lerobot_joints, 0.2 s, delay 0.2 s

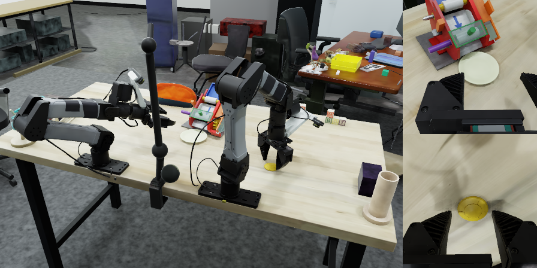R joints -25 85 50 -54 0 15, 214 -347 22, 1 -1 -100, -64 -77 0, 65. L joints -25 28 9 -1 19 6, 227 78 131, 68 -66 -32, -70 -72 2, 93. Camera -879 -484 740, 81 31 -49, 36 -93 0
{"right_j1.pos": -24.6, "right_j2.pos": 84.7, "right_j3.pos": 49.7, "right_j4.pos": -53.8, "right_j5.pos": 0.4, "right_j6.pos": 15.1, "right_grip.pos": 69, "left_j1.pos": -24.6, "left_j2.pos": 28.0, "left_j3.pos": 9.3, "left_j4.pos": -0.7, "left_j5.pos": 19.5, "left_j6.pos": 6.1, "left_grip.pos": 99}

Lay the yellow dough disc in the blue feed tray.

{"right_j1.pos": -25.4, "right_j2.pos": 85.1, "right_j3.pos": 47.7, "right_j4.pos": -52.4, "right_j5.pos": -0.7, "right_j6.pos": 13.6, "right_grip.pos": 69, "left_j1.pos": -24.6, "left_j2.pos": 28.0, "left_j3.pos": 9.3, "left_j4.pos": -0.7, "left_j5.pos": 19.5, "left_j6.pos": 6.1, "left_grip.pos": 100}
